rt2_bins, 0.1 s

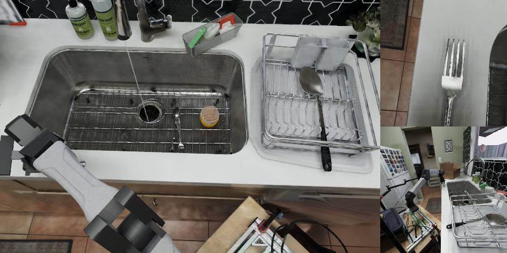R 587 91 265, 43 26 -86, 76 -62 19, 7. Camera 150 0 1001, 33 -31 -89, -69 -73 0

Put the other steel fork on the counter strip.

0 128 128 128 128 128 128 255
